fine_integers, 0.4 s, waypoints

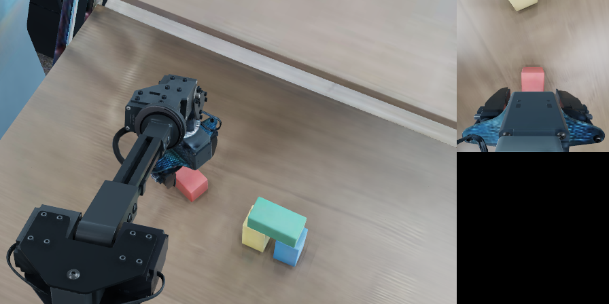R 343 86 62, -1 0 -100, -94 35 1, 52. Camera 10 -139 851, 41 21 -89, 45 -90 0
34253,8606,6165,17911,-25685,-100,5240

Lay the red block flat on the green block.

34493,9013,2511,17834,-25864,-7,5284
